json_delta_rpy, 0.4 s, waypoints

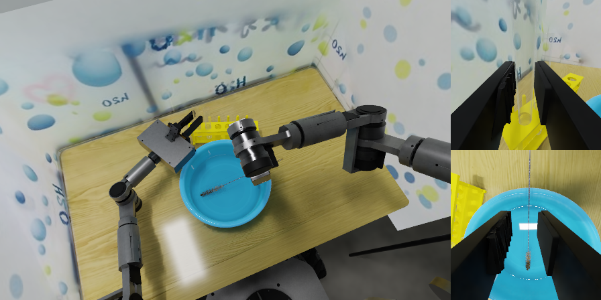R 400 -88 153, 8 -22 -97, -99 4 -10, 27. L 600 9 149, 46 -88 -6, -89 -46 -1, 19. Camera 164 99 891, 38 -16 -91, -40 -92 0

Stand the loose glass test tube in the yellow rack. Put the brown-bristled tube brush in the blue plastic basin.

{"right": {"grip": 0.36}, "left": {"position": {"x": -0.6, "y": -0.2, "z": -22.3}, "rotation": {"roll": 0.0, "pitch": 0.2, "yaw": 0.0}, "grip": 0.22}}
